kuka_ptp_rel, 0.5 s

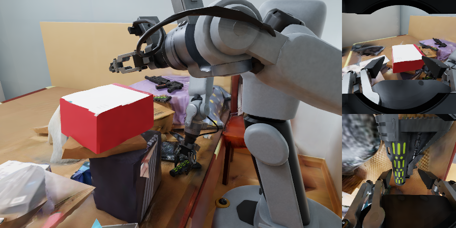R joints -165 -81 70 92 -88 20 -23, 327 46 16, 14 27 -95, -96 28 -6, 70. L joints 126 -52 -121 -122 -67 34 53, 301 447 579, 87 -38 -30, -40 -92 2, 98. Camera -36 920 693, 40 -83 -38, -90 -43 0

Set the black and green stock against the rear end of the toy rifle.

R: PTP_REL {A1 -0.01, A2 -0.05, A3 0.00, A4 -0.08, A5 0.05, A6 -0.01, A7 0.04}
R: GRIP(29.8)
